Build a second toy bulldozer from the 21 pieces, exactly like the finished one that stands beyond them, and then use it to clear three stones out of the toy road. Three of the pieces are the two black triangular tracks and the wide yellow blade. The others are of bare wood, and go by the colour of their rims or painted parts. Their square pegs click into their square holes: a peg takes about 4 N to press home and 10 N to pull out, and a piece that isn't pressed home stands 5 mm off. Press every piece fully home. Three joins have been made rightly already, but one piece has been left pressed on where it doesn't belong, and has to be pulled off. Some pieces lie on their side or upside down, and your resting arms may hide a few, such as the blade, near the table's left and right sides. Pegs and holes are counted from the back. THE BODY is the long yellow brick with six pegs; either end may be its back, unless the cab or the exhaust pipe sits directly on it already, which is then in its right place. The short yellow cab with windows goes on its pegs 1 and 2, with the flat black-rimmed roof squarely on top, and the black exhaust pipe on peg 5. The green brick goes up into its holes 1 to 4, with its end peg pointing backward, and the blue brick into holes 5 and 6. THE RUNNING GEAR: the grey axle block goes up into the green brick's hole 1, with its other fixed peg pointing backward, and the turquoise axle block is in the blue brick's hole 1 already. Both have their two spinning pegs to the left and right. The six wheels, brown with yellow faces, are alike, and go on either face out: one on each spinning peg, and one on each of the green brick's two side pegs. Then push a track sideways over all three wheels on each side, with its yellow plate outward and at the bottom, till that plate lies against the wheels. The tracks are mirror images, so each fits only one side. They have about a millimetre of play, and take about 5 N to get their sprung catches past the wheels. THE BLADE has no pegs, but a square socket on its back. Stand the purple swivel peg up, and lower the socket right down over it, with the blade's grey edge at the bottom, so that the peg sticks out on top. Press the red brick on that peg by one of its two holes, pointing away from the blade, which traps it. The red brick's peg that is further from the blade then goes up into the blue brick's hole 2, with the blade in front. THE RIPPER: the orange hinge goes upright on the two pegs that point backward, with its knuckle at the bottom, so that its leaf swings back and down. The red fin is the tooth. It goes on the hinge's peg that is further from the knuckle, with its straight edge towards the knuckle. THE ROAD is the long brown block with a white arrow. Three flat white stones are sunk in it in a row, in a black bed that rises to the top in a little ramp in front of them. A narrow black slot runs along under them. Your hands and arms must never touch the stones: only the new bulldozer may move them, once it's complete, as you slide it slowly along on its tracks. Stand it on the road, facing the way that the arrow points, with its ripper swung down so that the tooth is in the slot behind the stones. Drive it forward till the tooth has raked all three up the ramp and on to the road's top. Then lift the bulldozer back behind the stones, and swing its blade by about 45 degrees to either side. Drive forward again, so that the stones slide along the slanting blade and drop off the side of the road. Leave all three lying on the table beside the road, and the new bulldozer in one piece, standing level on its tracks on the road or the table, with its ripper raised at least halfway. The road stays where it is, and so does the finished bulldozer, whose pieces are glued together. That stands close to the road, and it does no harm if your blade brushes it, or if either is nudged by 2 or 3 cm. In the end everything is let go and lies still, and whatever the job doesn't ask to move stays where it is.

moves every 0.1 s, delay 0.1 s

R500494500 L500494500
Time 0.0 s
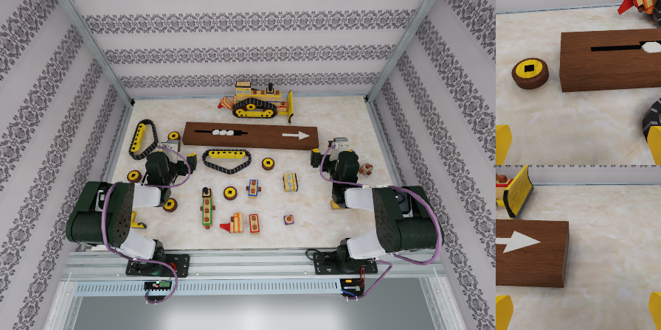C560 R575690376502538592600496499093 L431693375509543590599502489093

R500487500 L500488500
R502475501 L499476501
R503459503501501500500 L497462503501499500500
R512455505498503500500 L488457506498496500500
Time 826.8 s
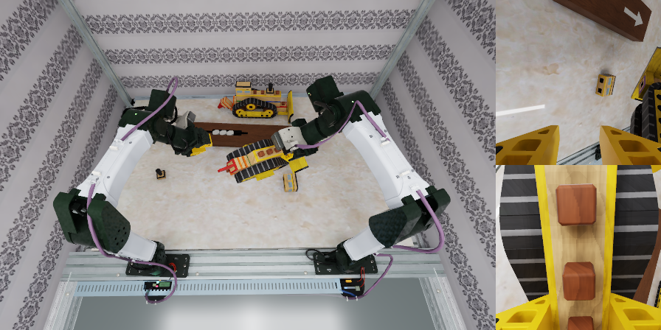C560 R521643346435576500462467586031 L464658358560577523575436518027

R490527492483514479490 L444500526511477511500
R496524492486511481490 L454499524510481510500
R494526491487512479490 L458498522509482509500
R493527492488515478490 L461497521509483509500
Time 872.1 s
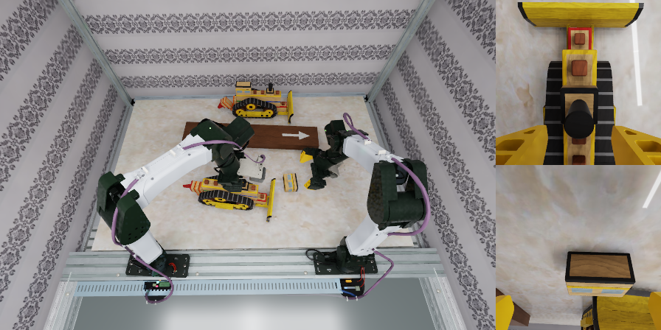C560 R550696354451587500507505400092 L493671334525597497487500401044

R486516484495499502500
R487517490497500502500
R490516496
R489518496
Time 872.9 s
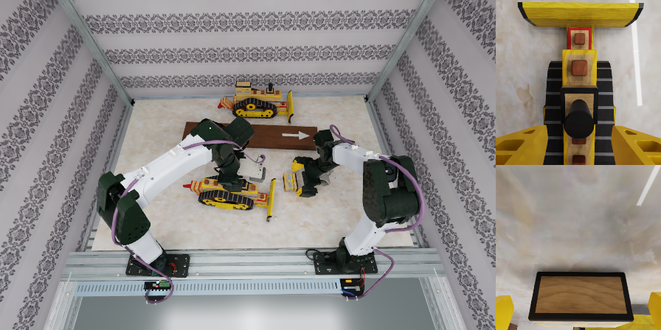C560 R543705350450586497509501400092 L493671334525597497487500401044

R495512495498501500500
R496509495
R498506496
R500505496
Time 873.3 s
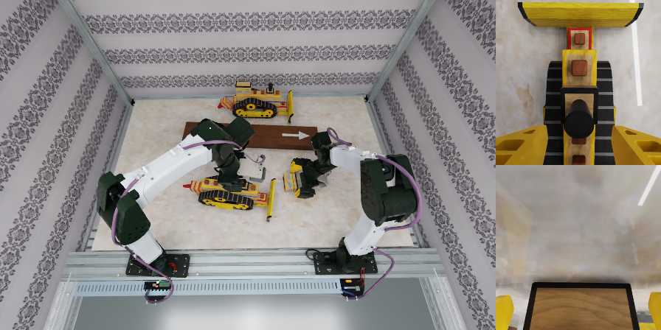C560 R542707350449586497509502400092 L493671334525597497487500401044

R500503496
R500501495
R500501495497500500500
R500501495497500500500
R500501495497500500500
R500501495497500500500
R500501495497500500500
R500501495
R500501495497500500500
R500500495
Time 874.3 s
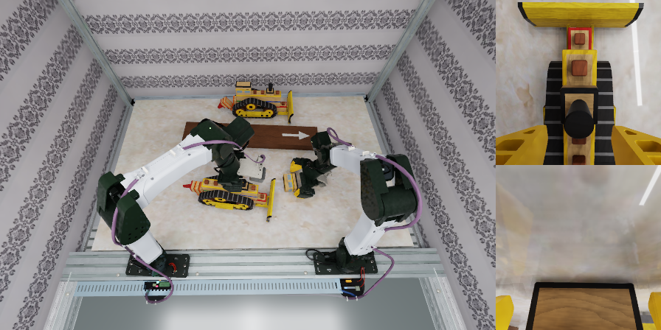C560 R542707350449586497508501400092 L493671334525597497487500401044

R500500496
R500500498
hold
R500500499499500500460
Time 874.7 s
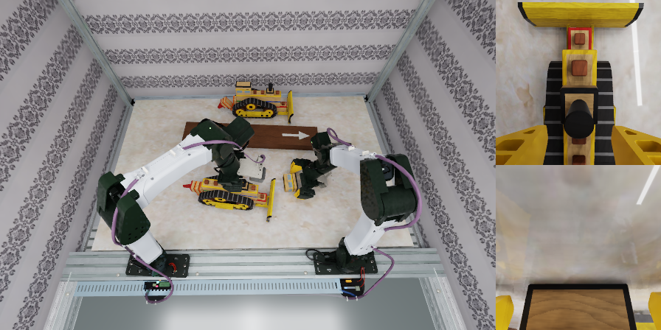C560 R542707349449586496508500400092 L493671334525597497487500401044

R500499499500500500460
R500499500500500500460
R500499500500500500460
R500499500500500500460
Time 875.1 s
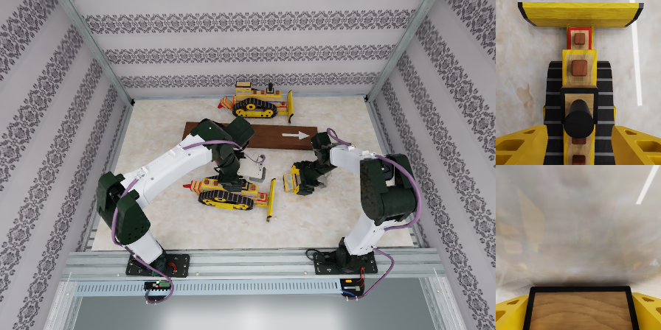C560 R542707349449586496508500400063 L493671334525597497487500401044

R500499500500500500460
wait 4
R500492500 L490495504501496501500
R500484500 L480490509503492502500
R499471502501499500490 L467484513505487503500
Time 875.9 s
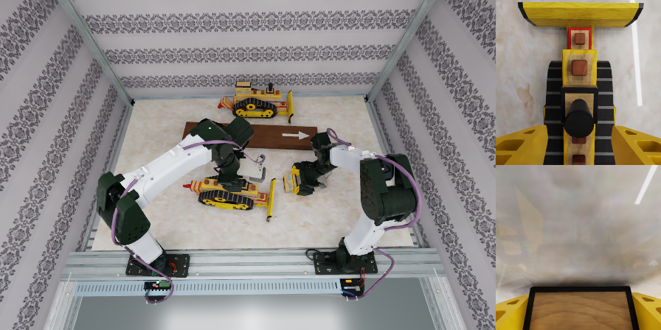C560 R542707348450586494508498400063 L492670335526597498488501401044

R498459506504498500490 L459481515506484504500
R498456507505498500490 L461485512505485505500
R496457507509494500490 L460488508504485506500
R496461507512490499490 L458490507503484507500
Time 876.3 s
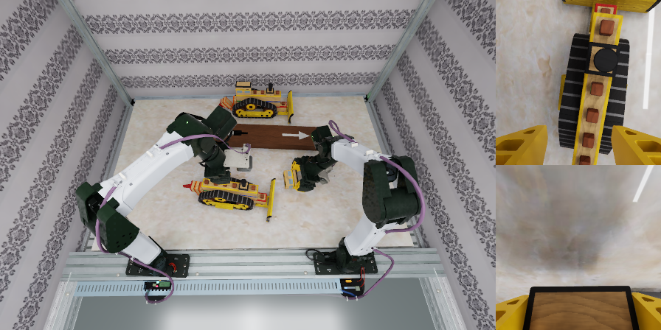C560 R541698350450586494509499400063 L481662339525596509503509400044

R495466507513488498490 L459491506503484507500
R495466510516487498490 L456491504503483507500
R496466512518486497490 L455491502503482508500
R498468512518486496490 L458493501503483507500
